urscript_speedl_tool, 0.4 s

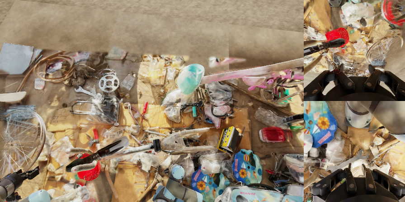R 155 1464 43, -1 99 11, -95 3 -30, 39. L -656 1047 22, -5 89 45, -99 2 -16, 87. Camera 1615, 0 93 37, 100 0 0

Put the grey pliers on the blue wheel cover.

speedl(in_tool([0.069, -0.061, 0.177, 0.01, 0.31, -0.11]), a=5) # right
rq_move(179) # right
speedl(in_tool([0.000, 0.000, 0.000, 0.00, 0.00, 0.00]), a=5) # left
rq_move(1) # left
